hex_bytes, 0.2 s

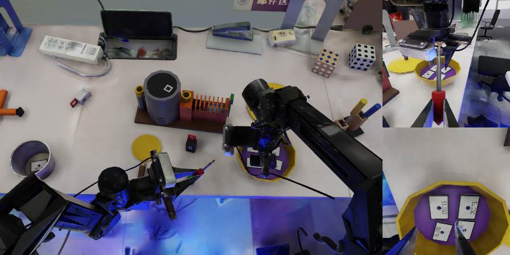R 180 762 332, 0 100 -1, 10 1 100, 42. L 16 720 263, 95 5 32, 32 1 -95, 14. Camera 840, 1 88 47, 100 -1 0

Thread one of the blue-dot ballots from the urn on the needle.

80F7FC8C38067FC7CD8368008008007FC7FB804FFF
